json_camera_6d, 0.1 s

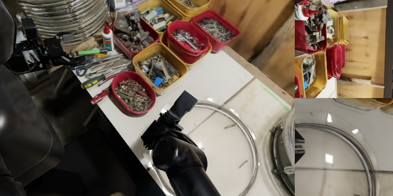R 96 101 693, 31 7 95, 73 62 -29, 12. L -234 -190 685, 84 -34 42, 50 78 -38, 107. Camera 761, 0 -43 -90
{"right": {"position": [0.096, 0.101, 0.693], "rotation": [0.609, -0.781, -0.141, 0.729, 0.621, -0.289], "gripper": 0.012}, "left": {"position": [-0.234, -0.190, 0.685], "rotation": [0.201, -0.531, -0.823, 0.503, 0.777, -0.379], "gripper": 0.107}}

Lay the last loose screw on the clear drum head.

{"right": {"position": [0.097, 0.097, 0.686], "rotation": [0.606, -0.782, -0.147, 0.729, 0.620, -0.291], "gripper": 0.011}, "left": {"position": [-0.234, -0.190, 0.685], "rotation": [0.201, -0.531, -0.823, 0.503, 0.777, -0.379], "gripper": 0.106}}
